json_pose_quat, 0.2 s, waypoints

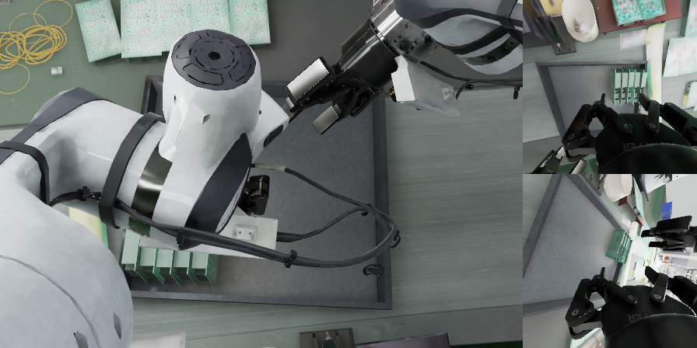R 583 -69 177, -26 70 -67, -23 63 74, 88. L 479 64 167, 2 10 -99, 17 98 10, 77. Camera 148 37 959, 43 -6 -90, -13 -99 0
{"right": {"position": [0.583, -0.069, 0.177], "rotation": [0.072, 0.158, -0.899, -0.401], "gripper": 0.088}, "left": {"position": [0.479, 0.064, 0.167], "rotation": [0.007, 0.088, 0.995, 0.050], "gripper": 0.077}}

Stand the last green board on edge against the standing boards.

{"right": {"rotation": [0.072, 0.159, -0.899, -0.402], "gripper": 0.087}, "left": {"position": [0.476, 0.065, 0.171], "rotation": [0.006, 0.088, 0.995, 0.050], "gripper": 0.088}}
